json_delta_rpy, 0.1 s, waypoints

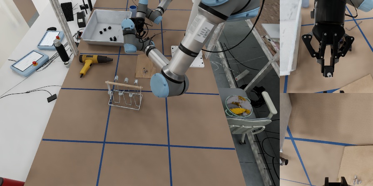R 443 -42 130, 17 66 -73, -98 4 -19, 24. L 449 46 201, -10 -61 -79, -98 18 -1, 24. Camera 377 1111 1000, 2 -57 -82, -100 -3 0

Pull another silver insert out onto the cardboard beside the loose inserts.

{"right": {"position": {"x": -5.5, "y": -5.3, "z": -0.9}, "rotation": {"roll": 6.3, "pitch": 11.0, "yaw": -8.3}, "grip": 0.00}, "left": {"position": {"x": 2.0, "y": -30.9, "z": -5.9}, "rotation": {"roll": 0.4, "pitch": 0.4, "yaw": -1.9}, "grip": 0.26}}
